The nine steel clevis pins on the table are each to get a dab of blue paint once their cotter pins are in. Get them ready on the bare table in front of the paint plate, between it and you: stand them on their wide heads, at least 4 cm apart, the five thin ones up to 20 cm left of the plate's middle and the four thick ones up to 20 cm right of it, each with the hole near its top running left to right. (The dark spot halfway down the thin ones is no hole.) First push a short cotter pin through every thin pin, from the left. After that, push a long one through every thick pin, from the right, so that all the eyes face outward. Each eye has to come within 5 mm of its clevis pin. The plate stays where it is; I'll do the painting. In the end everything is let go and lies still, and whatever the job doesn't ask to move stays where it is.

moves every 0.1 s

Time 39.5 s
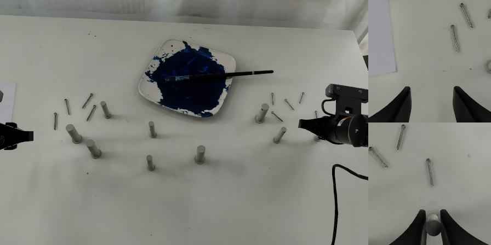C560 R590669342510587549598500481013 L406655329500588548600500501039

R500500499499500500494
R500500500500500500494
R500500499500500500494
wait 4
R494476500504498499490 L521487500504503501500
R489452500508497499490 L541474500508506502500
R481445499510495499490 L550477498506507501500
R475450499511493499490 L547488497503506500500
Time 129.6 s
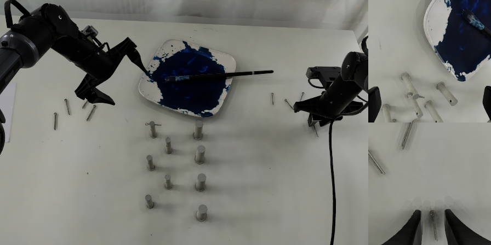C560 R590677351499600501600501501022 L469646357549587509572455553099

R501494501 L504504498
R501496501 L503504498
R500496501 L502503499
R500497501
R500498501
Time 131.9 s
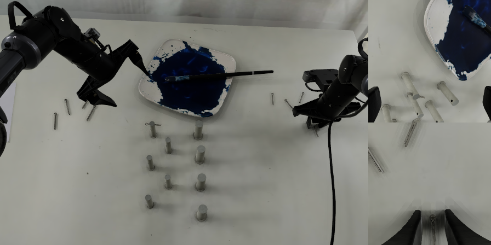C560 R590679351499600501600501508021 L470647356549587508572455553099

R499504499500500500495
R500503500500500500495
R501503499500501500495
R501503499500501500495
R501503499500501500495
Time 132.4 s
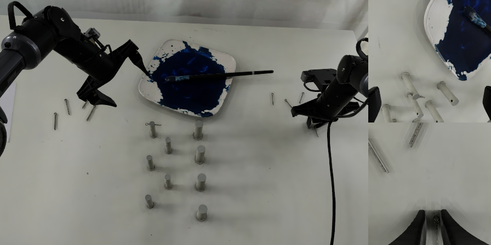C560 R589679351499600501600501509013 L470647356549587508572455553099

R501503500500501500495
R501503499500501500495
R501503499499500500495
R501503498499500500495
R501503498499500500495
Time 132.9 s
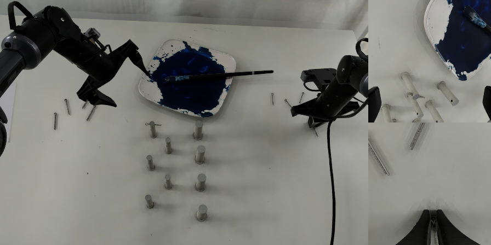C560 R589679351499600502600500509005 L470647356549587508572455553099

R501503498
R501503498
R501502498499501500507
R501502498
R501502498
R501502498
R501502498
R501502498
R501502498
R501502498
R501502498
R501502498
R501502498
R501502498
R501502498
R495479497502498499500
R489456496505496498500
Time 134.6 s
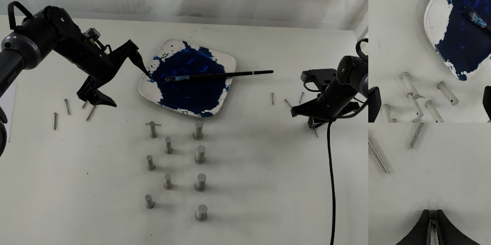C560 R589679350500600503600500509005 L470647356549587508572455553099

R476440494508491496500
R464428496512486494500
R453432493513482493500
R448439490512480493500
R452450490510482494500
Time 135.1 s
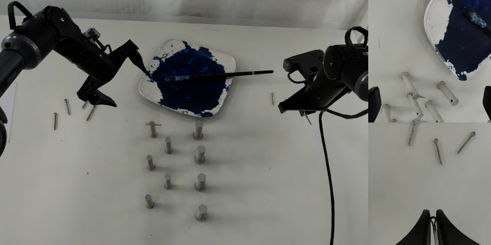C560 R575659349506599516596490527005 L470647356549587508572455553099

R457457490509483495500
R462463490508486496500
R462466490508486496500
R461467490508485496500
R463469490508486496500
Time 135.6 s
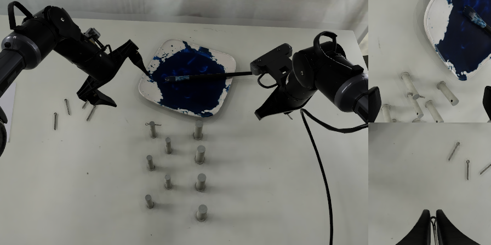C560 R557649345507596527585479549005 L470647356549587508572455553099

R462470490508486496500
R461472490507485497500
R462473490507486497500
R461474490507486497500
R459474491508485497500
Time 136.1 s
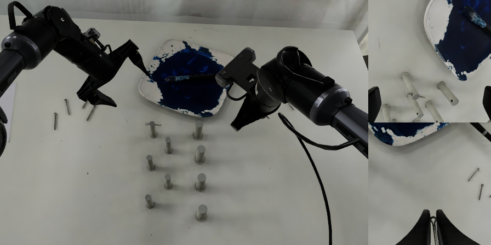C560 R540645342506594535570471565005 L470647356549587508572455553099

R459473492508486498500
R458475492508486498500
R457478492508486498500
R456481491507486497500
R470483494506491498500
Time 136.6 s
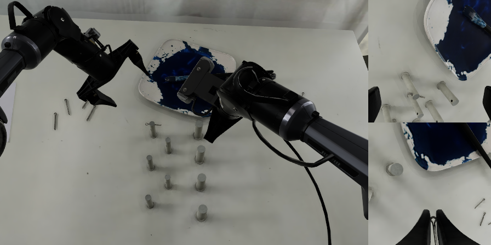C560 R523642338503591542553463576005 L470647356549587508572455553099

R470485495506492498500
R466487494506491498500
R459488493506489497500
R467487493505491499500
R468489493505492499500
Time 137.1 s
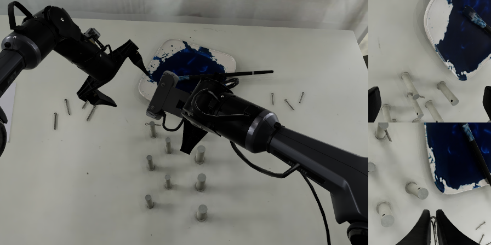C560 R510644336501589546540457581005 L470647356549587508572455553099

R466491493505491498500
R459493493506490497500
R468491494505492499500
R469493494505493499500
R467495494505493498500
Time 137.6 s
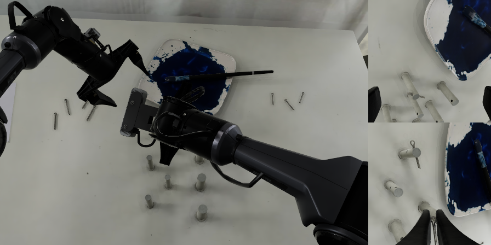C560 R498648334500587549527453584005 L470647356549587508572455553099

R461498493506492498500
R470495493505494499500
R472498494505495499500
R470501495505495499500
R465506495505494498500
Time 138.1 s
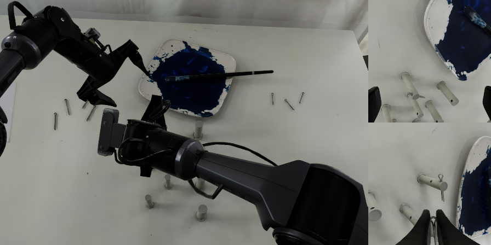C560 R484656331500585553513448584005 L470647356549587508572455553099

R472500495504495499500
R477502496503496499500
R481503497503498499500
R482504498503498499500
R483502498503498499500
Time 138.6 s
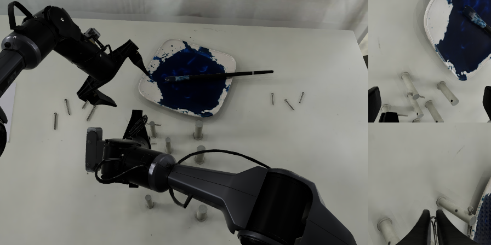C560 R476667329502584554504446584005 L470647356549587508572455553099

R485497498503499500500
R487492499503499501500
R494486502503500502500
R498482504503501503500
R502480506502501503500
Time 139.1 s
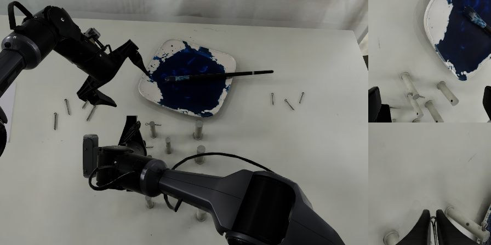C560 R474671329503584554501446584005 L470647356549587508572455553099

R501480505502501503500
R502479505502501503500
R503478506502501504500
R505478506502501504500
R502478506503501504500
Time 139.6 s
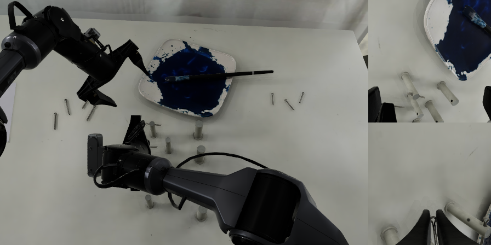C560 R477671329504584554501446584005 L470647356549587508572455553099

R500478505503501504500
R498478504503501504500
R497478504502501504500
R497478504502501504500
R497478504503501504500
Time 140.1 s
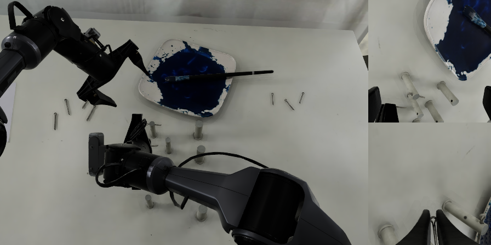C560 R477669330502584554501446584005 L470647356549587508572455553099

R497481503502501503500
R498487502
R499493501
R501498500
hold
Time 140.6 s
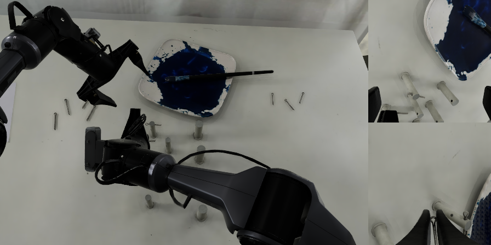C560 R476665331500583556503444583005 L470647356549587508572455553099

hold
hold
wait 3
R501499501500501502500
R503497502500502503500
R503498502500502503500
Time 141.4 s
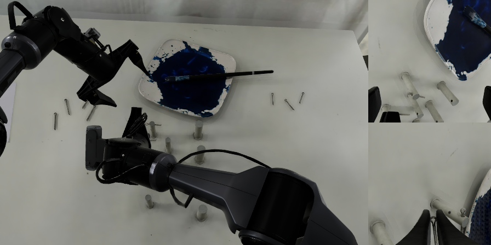C560 R476664331500583556504444583005 L470647356549587508572455553099

R503500501
R504503500
R506503499
R504503499
R504503500
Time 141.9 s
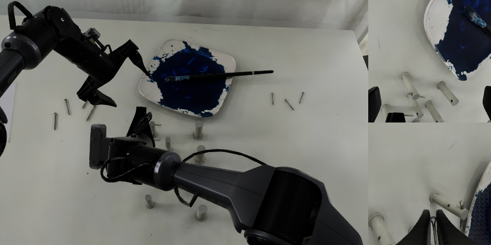C560 R479664331501583556506444583005 L470647356549587508572455553099

R505503501
R504503501
R502502501
R500502501
hold
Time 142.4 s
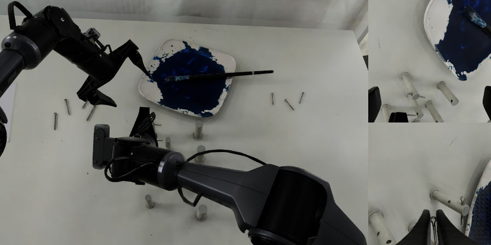C560 R480664331501583555506445583005 L470647356549587508572455553099

R499502501
R499502501
hold
hold
hold
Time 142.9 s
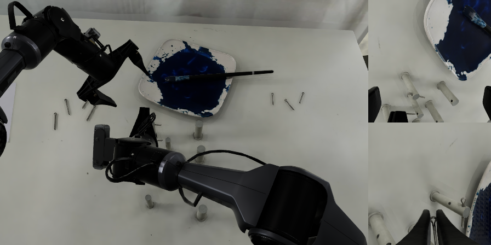C560 R480665331500583556506444583005 L470647356549587508572455553099

hold
hold
R502500500
R503500500
R504500500
R504500500
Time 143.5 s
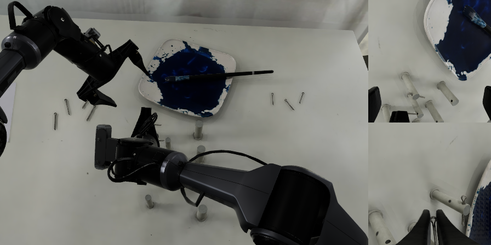C560 R481665331500583556506444583005 L470647356549587508572455553099

R505500500
R505499500
R504499500
R503500500
hold
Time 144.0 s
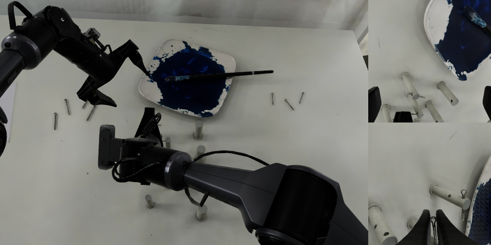C560 R483665331500583556506444583005 L470647356549587508572455553099

hold
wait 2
R501500500
R503501500
R506501501
R508500501
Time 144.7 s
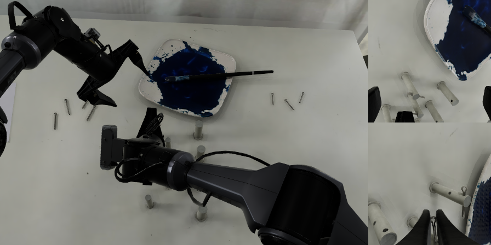C560 R484665331500583556506444583005 L470647356549587508572455553099

R509500501
R509500500
R506500500
R506500500
R507500499
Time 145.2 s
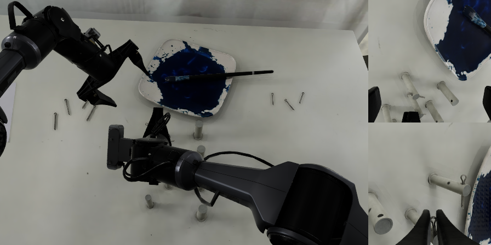C560 R487665331500583556506444583005 L470647356549587508572455553099

R505500499
R505500500
R506500500
R506500500
R504500500
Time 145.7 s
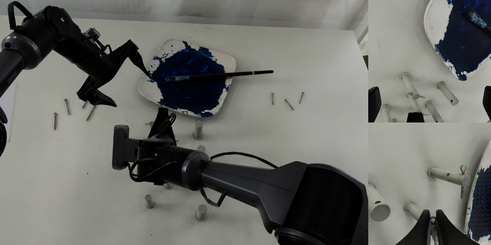C560 R490665331500583556506444583005 L470647356549587508572455553099

hold
hold
hold
R500500500500500499514
R500500500500501499512
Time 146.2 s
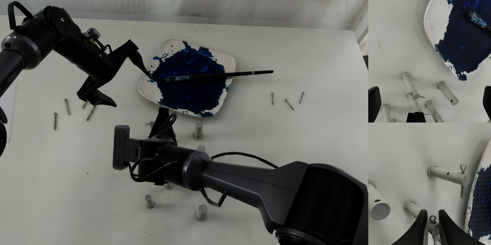C560 R490665331500583556506444583013 L470647356549587508572455553099

R500500500500500499506
hold
hold
hold
hold
hold
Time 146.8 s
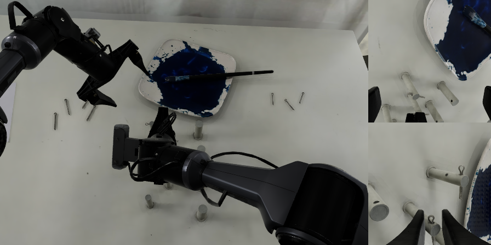C560 R490664331499583556506444583016 L470647356549587508572455553099

R506487498499503501500
R511473496498506502500
R523472502496509503500
R532477510494512503500
R539485517493514503500
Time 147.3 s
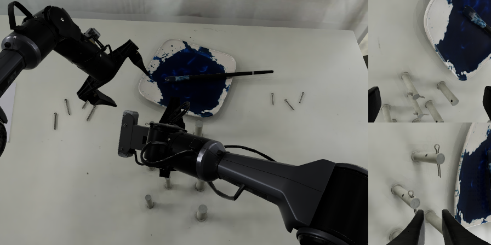C560 R497656333503585553515447584016 L470647356549587508572455553099

R531491513494511502500
R530494513495511503500
R532495514494512504500
R537497517493513504500
R530498513494510503500
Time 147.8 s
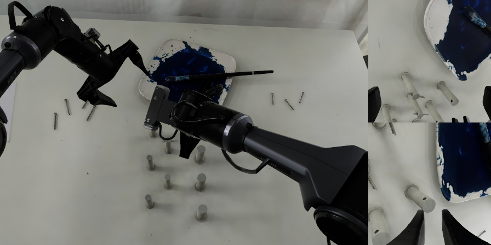C560 R511655340509589545531455584016 L470647356549587508572455553099

R529499513494510503500
R531499515494512504500
R536500517493514505500
R528500512495510504500
R527503512495510504500
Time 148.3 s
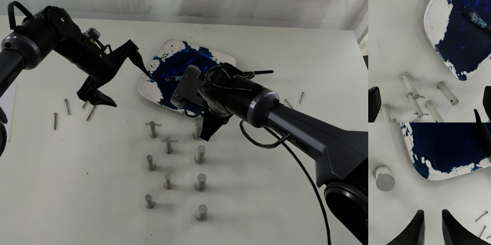C560 R524655346512592537546462581016 L470647356549587508572455553100

R530505514494511505500
R534506517493513506500
R527506512494510504500
R526508511494510504500
R529509513494511505500
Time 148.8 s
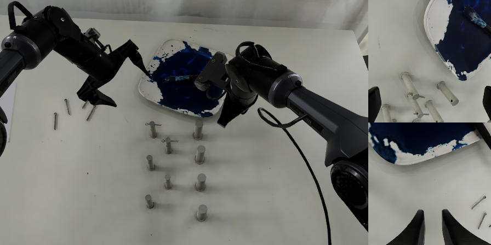C560 R537657352512595528559470575016 L470647356549587508572455553100

R533511517493512506500
R527509513495510505500
R527510513495510506500
R529512513495510507500
R532513516494511508500
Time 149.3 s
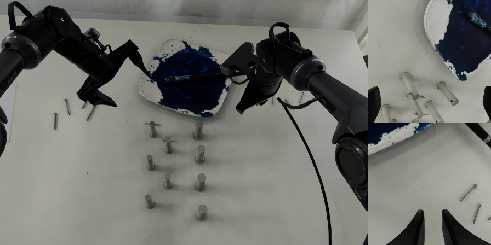C560 R550661359508597521572480566016 L470647356549587508572455553100

R526511513495509506500
R525512512496509506500
R527515514496509507500
R529517516496510508500
R525514512496509507500
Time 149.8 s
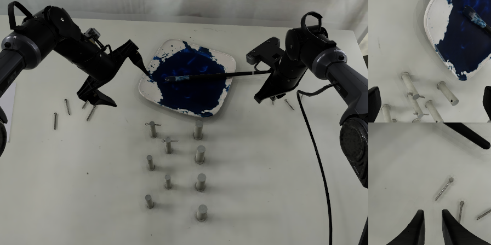C560 R563666366503599515582489557016 L470647356549587508572455553100

R520514509497507506500
R515513508497505506500
R513513507498504505500
R512511506498504505500
R509509505498504504500
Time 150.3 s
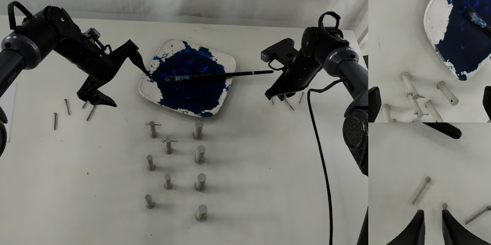C560 R570671369499599512586495551016 L470647356549587508572455553100

R507508504499503504500
R506507503499503503500
R505506503499502503500
R505506503499502503500
R505505503499502503500
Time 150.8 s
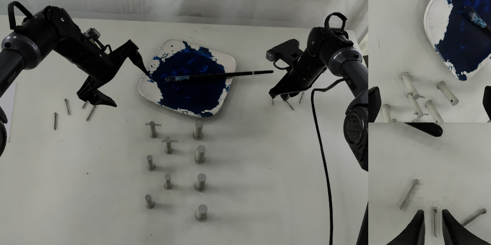C560 R573674370497599511587498549016 L470647356549587508572455553100

R503504502499502503500
R501503500
hold
hold
hold
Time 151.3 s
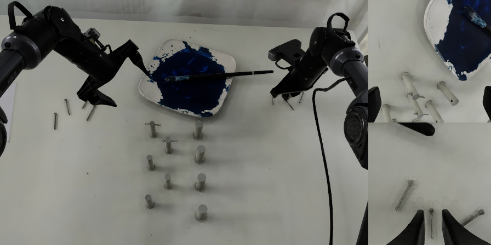C560 R574674371496599510588499548016 L470647356549587508572455553100

R499506499
R500510498
R500512498
R500512498
R500511500
